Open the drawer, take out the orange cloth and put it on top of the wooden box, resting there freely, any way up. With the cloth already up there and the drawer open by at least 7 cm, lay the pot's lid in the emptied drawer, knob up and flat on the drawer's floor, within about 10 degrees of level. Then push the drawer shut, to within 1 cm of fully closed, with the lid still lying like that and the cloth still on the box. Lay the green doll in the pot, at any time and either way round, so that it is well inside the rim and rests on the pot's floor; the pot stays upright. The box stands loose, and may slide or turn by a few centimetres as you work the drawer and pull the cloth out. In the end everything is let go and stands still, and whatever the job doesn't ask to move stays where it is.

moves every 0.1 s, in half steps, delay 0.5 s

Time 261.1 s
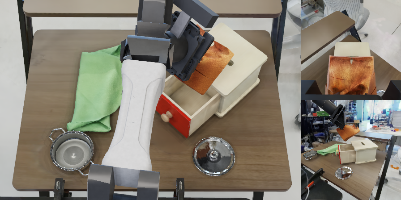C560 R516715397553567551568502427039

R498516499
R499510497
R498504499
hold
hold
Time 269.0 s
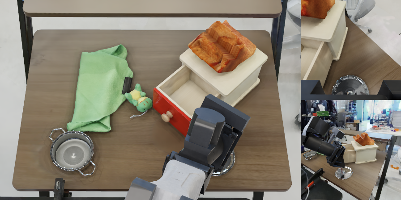C560 R533755366544566561580502441033

hold
R502496501
R502496501
hold
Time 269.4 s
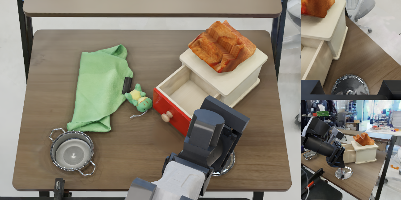C560 R533755366544565561580502441033

hold
hold
R502510501
R501524506
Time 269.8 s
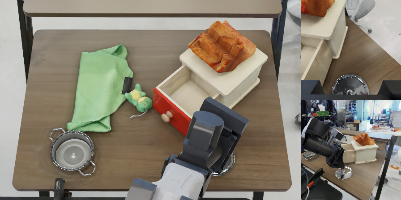C560 R533755366544565562580502441033

R503536507
R503544507
R501532506
R501524506
R503516507
R501516506
R501520503
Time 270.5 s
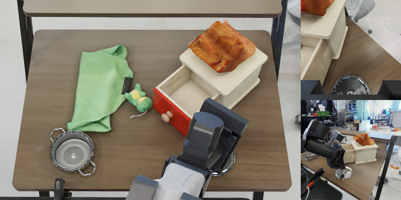C560 R533758366544565562580502441033

R500520500
R500520500
R500518500
R500518500
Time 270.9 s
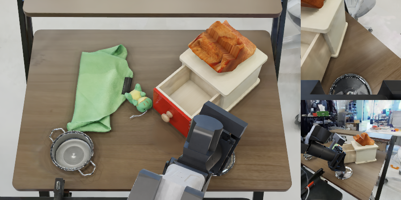C560 R533762367544565562580502441033

R498516499
R498516499
R498516499
R498514499
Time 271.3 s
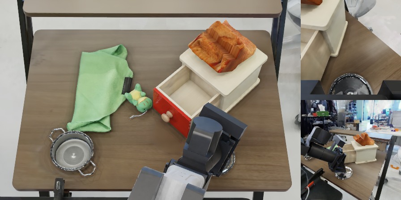C560 R533763367544565562580502441033

R498512499
R498510499
R498510499
R498510499
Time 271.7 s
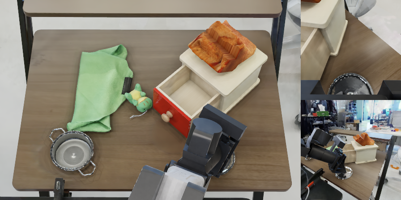C560 R533765367544564562580502441033

R498508499
R498504499
hold
hold
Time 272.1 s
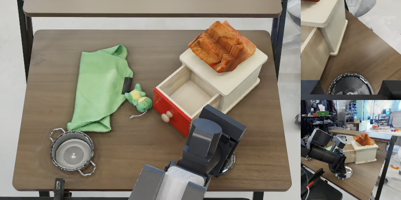C560 R533765367544564562580502441033

hold
R502500501500502500468
R502500501500502500468
R502500501500502500482
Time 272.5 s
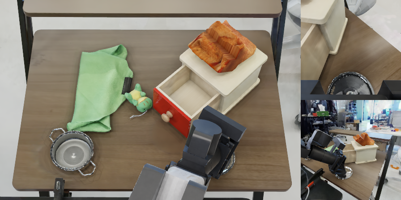C560 R533766367544565562580502441033

R500500500500500500486
R500500500500500500486
R500500500500500500486
R500490500
R500478500
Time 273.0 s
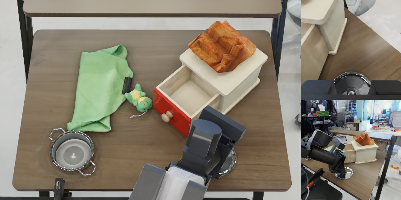C560 R534766367545565562580502440015

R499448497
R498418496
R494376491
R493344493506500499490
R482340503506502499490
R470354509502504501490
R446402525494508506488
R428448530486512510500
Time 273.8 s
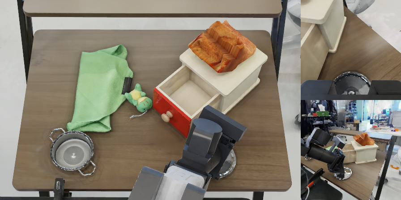C560 R533763365544567560580501440015

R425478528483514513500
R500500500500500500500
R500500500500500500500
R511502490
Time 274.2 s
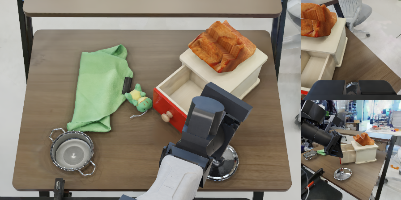C560 R532740368547563562579502439000

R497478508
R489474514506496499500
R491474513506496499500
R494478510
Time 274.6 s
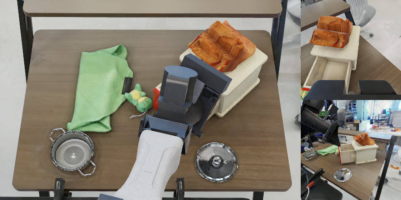C560 R523734375546565561578504437000

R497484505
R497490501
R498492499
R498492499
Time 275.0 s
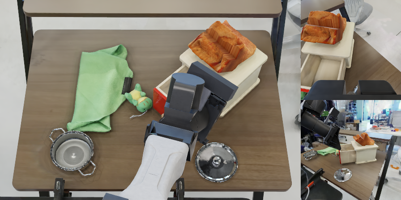C560 R525735373547565560577503436000

R504498490503498499519
R511504483503496499519
R523530467501494498526
R531558456499494497507
R535568453497494498505
R531566463499494497504
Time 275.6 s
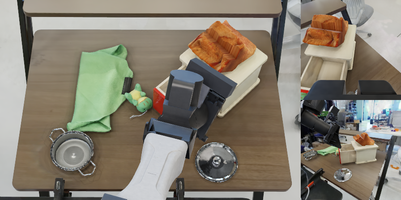C560 R524734374547564561577503437001

R522550481505494496500
R518542490507494497500
R516542489504496498500
R515538491
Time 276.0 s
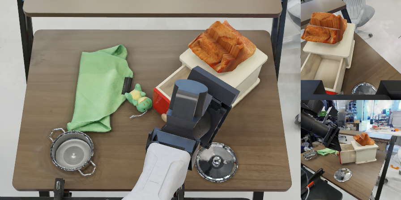C560 R526737370545564562579503439030

R511544490
R508550488
R507556485
R506560483
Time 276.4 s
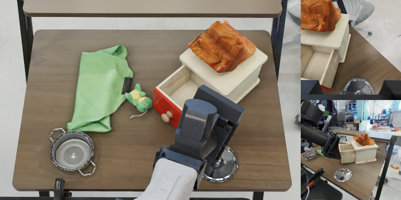C560 R529743365544564563580503440034

R509560482
R508552484
R507548485
R505544484
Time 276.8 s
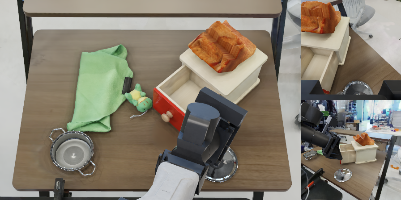C560 R530744366545561565581504441034

R505542484
R504544483
R504542483
R505542482494500501500
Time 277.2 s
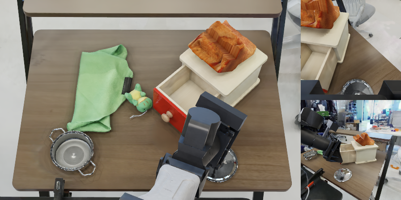C560 R531747366544562565581503441034

R505542482494500501500
R504538483493500503500
R501520491
hold
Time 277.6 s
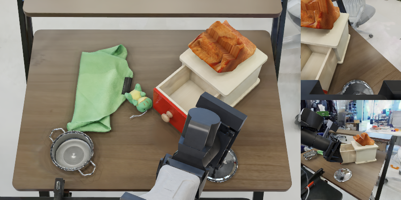C560 R531747366545561566581504442034

R500494504
R501494503
R499496502
hold
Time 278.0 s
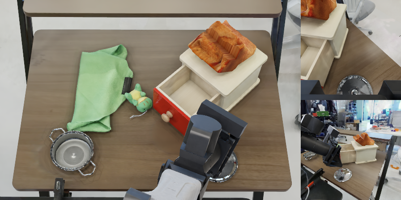C560 R531753363544564563581503441034

hold
hold
hold
hold
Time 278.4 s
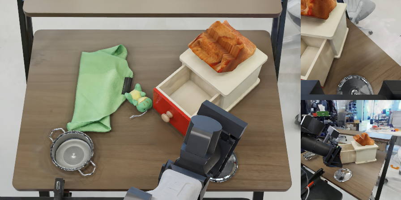C560 R531753363544563564581503441034

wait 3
R509512501498504499500
R516528501496508500500
R519542503497506501500
R522552502497506501500
R521536504
R519524507
R514518511
R511518509
R508524505
R508522503
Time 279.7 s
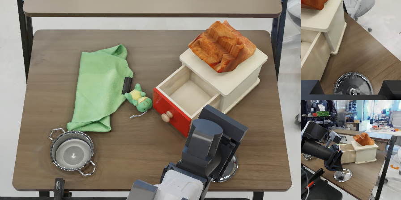C560 R533759362544566561580502440034

R508524503
R507524500
R506524499
R504522498
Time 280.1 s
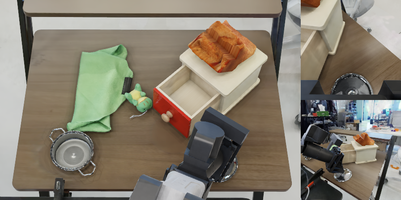C560 R534761363545564562580502440034

R504522498
R505522496
R503522495
R503520495
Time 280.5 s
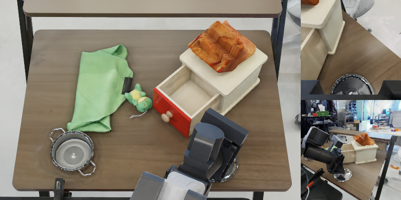C560 R534763364545564562580502440034

R503518495
R502518494
R502518494
R503516492
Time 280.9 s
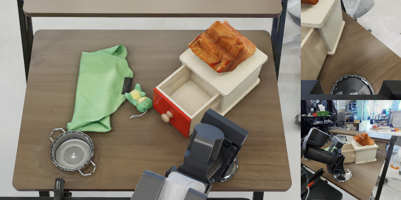C560 R534763365545563563580503440034

R503510495
R502504497
hold
hold
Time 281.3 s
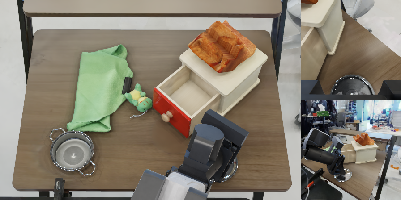C560 R534764365545563563580503440034

hold
hold
R499504497
hold
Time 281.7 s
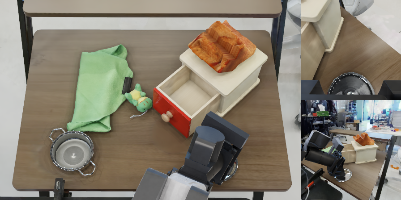C560 R535766364545564562579502439034

hold
R500502500498500499467
R500500500500500500467
R499500502500500500480
R499500502500500500487
R499500502500500500487
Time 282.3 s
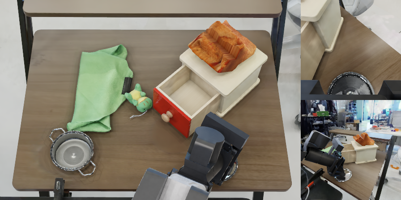C560 R535766364545564562579502439034

R499500502500500500487
hold
hold
hold
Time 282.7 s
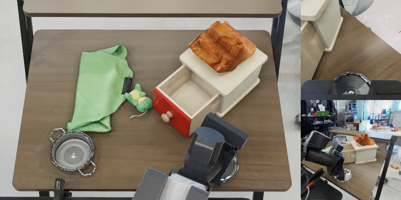C560 R535766363546564562579502439014

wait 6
R500488500
R500476500
R499444497
R496412495
R492370490
R491338492
R479340503503502499490
R462362511499504502490
R440414528491508506490
R425458533485510512490
R425482535481514514490
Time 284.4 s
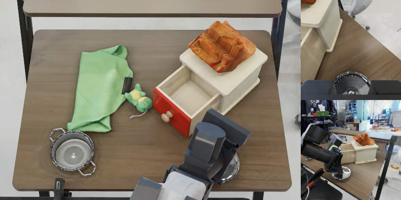C560 R534757361545566560579501439014

R431496537481516514490
R437502536480518513490
R437498536481520511490
R455496519485516509490
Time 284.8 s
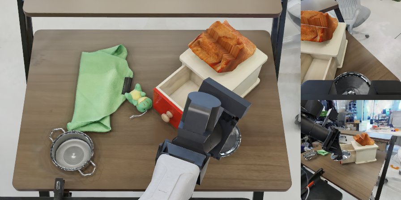C560 R530736368548563562578503437014

R462496523486514510490
R469500523484514511490
R472502529485512509490
R482508524486508510490
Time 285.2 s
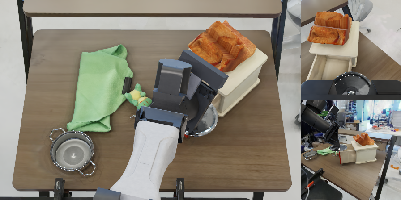C560 R519734378547569555574503433014

R487514513484504511490
R498514511486502510490
R499512509487500509490
R495510504489500510490
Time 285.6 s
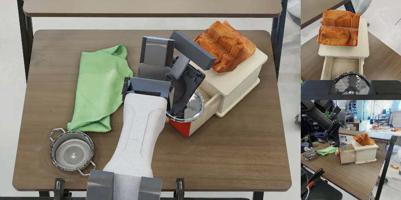C560 R513733385547574548570502428014

R497504505491500511490
R500502507494498510490
R500502507494498510490
R500502504495498508490
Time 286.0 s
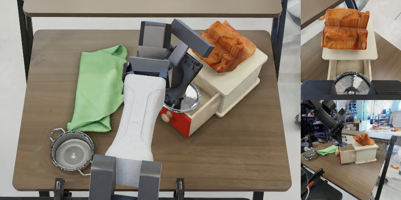C560 R512736390546577543568501427014

R496502502495498508490
R496502500495498508490
R494498498497498508490
R494496498498498506490
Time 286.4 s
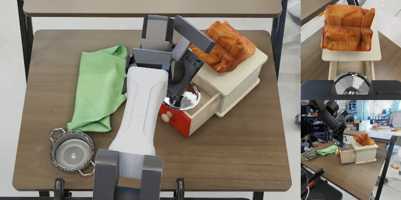C560 R512737393545580540567499426014

R495494497498498506490
R495494497498498506490
R496494500501498506490
R496494500
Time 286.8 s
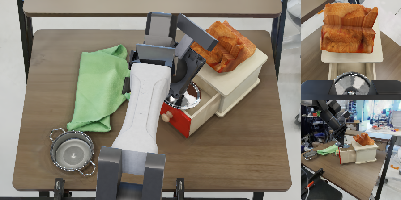C560 R513738394543582538567499426014

R496494500
R498494499
R498492499
R498492499
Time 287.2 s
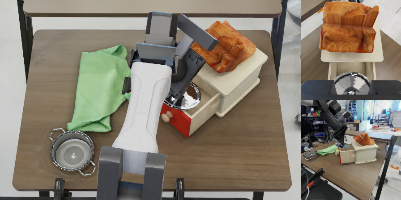C560 R512739393543582538568499426014

R500492500
R500492500
R500492500
R500492500
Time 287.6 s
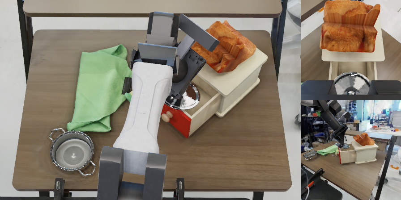C560 R512739393541583538568500427014

R500492500
R500492500
R500492500
R500492500
R500494500
R500494500
R500494500
R500494500
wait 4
R501504498
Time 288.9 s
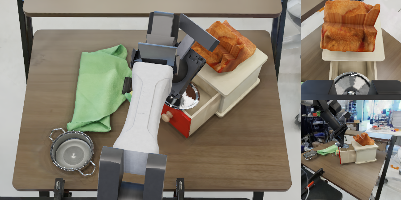C560 R512738393540583538568501427014

R504508500
R509512501497500501490
R516518505
R522524510496502502490
R527528517
R527534524
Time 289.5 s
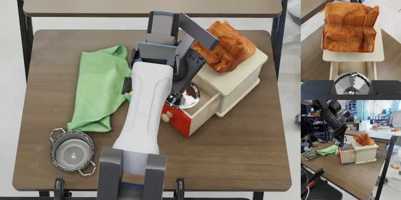C560 R512738393541583539568501427014

R524546522493498503490
R520556517491496504490
R516562515488496504490
R516564512488494504490
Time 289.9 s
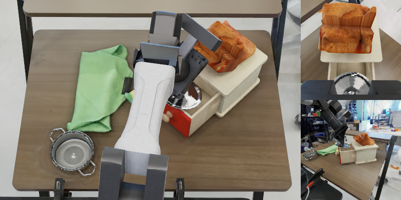C560 R514737393541583539567501426014

R510576506484494506490
R505590496483494508490
R501604491480496509490
R497612486480496509490
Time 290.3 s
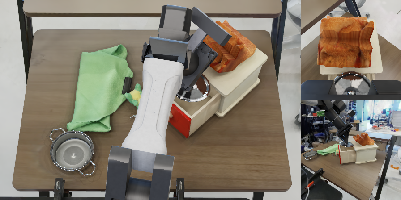C560 R518737398542581540566503425014

R497622486479496510490
R496618483479496510490
R496622481477496509490
R496628481477496509490
